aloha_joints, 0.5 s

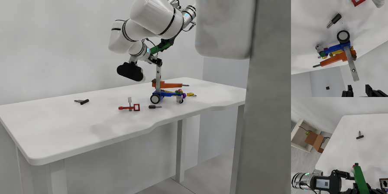R joints 58 59 -159 -97 -32 -24 -198, 322 -6 243, 8 74 -67, 44 -63 -64, 18. L joints 10 -104 108 96 -100 -50 282, 301 51 185, 45 -82 -35, 89 38 24, 33. Camera -465 763 318, 73 -63 -26, -65 -76 0
[0.175, -1.823, 1.883, 1.673, -1.742, -0.881, 4.924, 0.53, 1.020, 1.037, -2.769, -1.699, -0.553, -0.421, -3.447, 0.29]

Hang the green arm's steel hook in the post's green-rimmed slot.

[0.126, -1.958, 1.899, 1.522, -1.767, -0.834, 4.895, 0.56, 1.020, 1.037, -2.768, -1.699, -0.553, -0.421, -3.447, 0.00]
